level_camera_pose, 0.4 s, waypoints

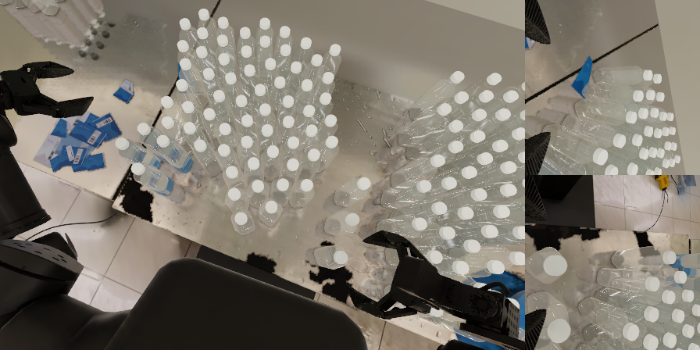R 185 644 -19, -56 79 26, 42 0 91, 95. L -420 633 397, 64 58 50, 63 -4 -77, 95. Camera 864, 0 97 26, 100 0 0
R546661245444579526542500591095 L395658349564558550563496423095

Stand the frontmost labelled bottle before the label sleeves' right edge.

R549656244444579526543500590094
